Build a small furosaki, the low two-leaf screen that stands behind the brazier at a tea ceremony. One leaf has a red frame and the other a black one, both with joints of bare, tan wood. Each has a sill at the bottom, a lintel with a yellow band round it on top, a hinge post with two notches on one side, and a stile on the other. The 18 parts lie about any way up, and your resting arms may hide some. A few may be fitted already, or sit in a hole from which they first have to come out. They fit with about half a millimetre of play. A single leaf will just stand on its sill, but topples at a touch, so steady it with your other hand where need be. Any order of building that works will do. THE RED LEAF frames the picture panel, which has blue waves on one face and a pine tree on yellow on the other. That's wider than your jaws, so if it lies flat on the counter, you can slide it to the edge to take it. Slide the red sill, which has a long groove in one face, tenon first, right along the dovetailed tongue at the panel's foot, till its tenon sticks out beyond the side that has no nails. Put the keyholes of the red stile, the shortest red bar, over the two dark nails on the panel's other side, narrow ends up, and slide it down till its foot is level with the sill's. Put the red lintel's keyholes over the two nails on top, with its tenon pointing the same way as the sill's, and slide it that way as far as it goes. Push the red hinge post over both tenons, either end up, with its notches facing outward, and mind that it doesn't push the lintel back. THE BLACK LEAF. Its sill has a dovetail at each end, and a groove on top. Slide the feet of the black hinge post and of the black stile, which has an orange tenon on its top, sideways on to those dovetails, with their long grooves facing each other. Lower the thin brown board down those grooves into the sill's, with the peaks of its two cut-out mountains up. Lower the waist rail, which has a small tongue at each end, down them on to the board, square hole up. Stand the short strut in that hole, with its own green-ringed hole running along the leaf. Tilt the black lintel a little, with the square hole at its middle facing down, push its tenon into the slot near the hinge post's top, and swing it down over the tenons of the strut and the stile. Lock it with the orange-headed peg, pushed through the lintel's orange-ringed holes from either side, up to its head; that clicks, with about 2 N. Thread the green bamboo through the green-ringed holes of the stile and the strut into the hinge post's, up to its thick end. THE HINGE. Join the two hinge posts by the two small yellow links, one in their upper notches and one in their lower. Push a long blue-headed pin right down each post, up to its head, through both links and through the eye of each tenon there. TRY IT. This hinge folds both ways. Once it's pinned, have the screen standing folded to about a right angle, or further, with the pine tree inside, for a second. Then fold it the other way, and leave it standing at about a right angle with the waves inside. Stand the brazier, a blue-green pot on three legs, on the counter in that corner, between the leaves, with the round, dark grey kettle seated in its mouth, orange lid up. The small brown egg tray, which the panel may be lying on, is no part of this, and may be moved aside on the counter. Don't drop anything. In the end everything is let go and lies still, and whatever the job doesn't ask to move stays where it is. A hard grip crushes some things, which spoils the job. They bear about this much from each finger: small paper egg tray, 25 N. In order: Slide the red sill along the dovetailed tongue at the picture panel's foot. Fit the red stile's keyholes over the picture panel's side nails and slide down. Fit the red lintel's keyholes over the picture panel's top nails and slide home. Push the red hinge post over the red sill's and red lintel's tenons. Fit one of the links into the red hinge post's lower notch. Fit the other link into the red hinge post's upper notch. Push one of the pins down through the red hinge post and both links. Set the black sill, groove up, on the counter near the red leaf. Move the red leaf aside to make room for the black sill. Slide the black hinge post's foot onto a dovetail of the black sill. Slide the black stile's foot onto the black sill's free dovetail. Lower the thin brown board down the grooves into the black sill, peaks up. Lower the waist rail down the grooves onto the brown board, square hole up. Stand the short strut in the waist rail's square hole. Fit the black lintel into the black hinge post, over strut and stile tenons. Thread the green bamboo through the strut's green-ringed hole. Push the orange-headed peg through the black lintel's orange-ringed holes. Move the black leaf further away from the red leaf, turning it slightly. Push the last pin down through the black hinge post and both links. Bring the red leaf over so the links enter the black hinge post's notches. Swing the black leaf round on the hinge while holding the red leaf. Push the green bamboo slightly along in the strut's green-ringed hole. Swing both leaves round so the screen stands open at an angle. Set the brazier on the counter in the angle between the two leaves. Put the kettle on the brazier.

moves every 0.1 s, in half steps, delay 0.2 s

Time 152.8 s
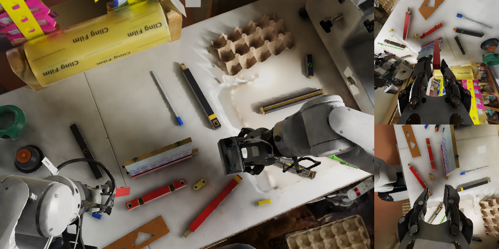C572 R525725305434575495482491598036e636684273 L462705283521596519403519513018e424632197

L503476486503476495490
L503476484504476493490
L501476484501478494490
L501476484501476494490
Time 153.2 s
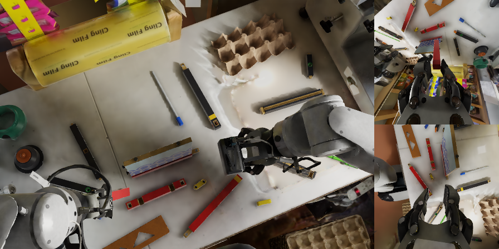C572 R525725305434575495482491598036e636684273 L462701280522595524403524495018e423632191

L503476484504476493490
L501478486504478493490
L501478486501478494490
L501476484501476494490
